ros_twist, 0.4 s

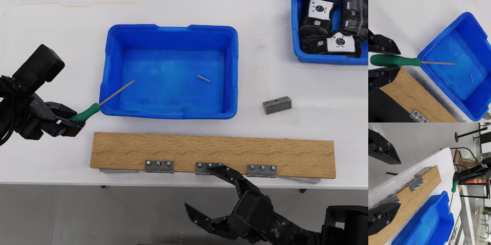R 244 21 98, 44 75 -50, 86 -51 0, 80. L 374 287 129, 20 -27 -94, -71 -70 5, 26. Camera 152 5 854, 29 6 -95, 4 -100 -5

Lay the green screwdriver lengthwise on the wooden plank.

right_twist: {linear: {x: 0.000, y: 0.000, z: 0.000}, angular: {x: 0.00, y: 0.00, z: 0.00}}
right_gripper: {position: 0.080}
left_twist: {linear: {x: -0.046, y: -0.091, z: 0.004}, angular: {x: 0.01, y: -0.03, z: -0.71}}
left_gripper: {position: 0.012}
